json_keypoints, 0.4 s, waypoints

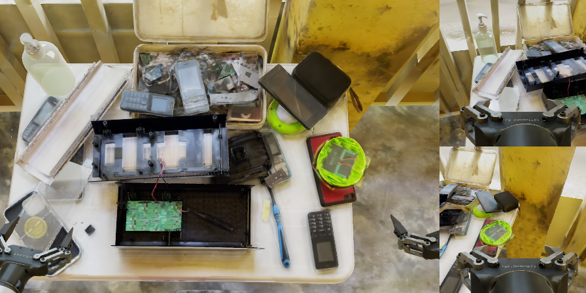R 290 -338 150, 77 22 -60, 26 -97 -3, 102. L 291 353 156, 77 -20 -61, -24 -97 0, 102. Camera 89 40 1244, 29 -1 -96, -4 -100 0
{"right": {"points": [198.2, -364.6, 222.6, 274.6, -279.2, 151.9, 305.7, -396.9, 148.4]}, "left": {"points": [198.7, 376.0, 229.0, 276.0, 293.5, 156.0, 305.7, 411.6, 155.7]}}

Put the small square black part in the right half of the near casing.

{"right": {"points": [217.9, -343.7, 217.2, 300.7, -293.4, 138.3, 309.8, -362.0, 134.6]}, "left": {"points": [221.9, 357.4, 222.1, 295.1, 301.4, 137.8, 317.0, 367.2, 141.7]}}
